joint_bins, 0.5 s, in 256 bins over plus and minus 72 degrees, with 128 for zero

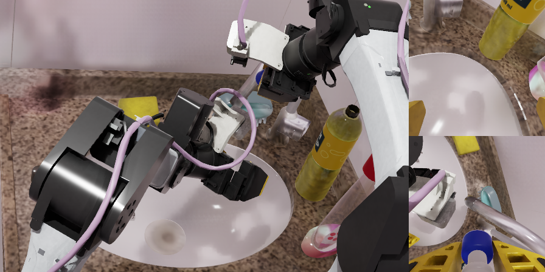R joints -5 88 96 -67 -7 -76, 367 -205 272, 53 7 -85, 82 -32 48, 25. L joints -39 119 67 19 34 -5, 347 -212 80, 18 -88 -44, -85 -37 38, 93. Camera -250 195 856, 61 -33 -72, -22 -94 25

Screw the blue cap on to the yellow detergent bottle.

131 133 136 113 139 101 32 125 144 133 159 136 138 255
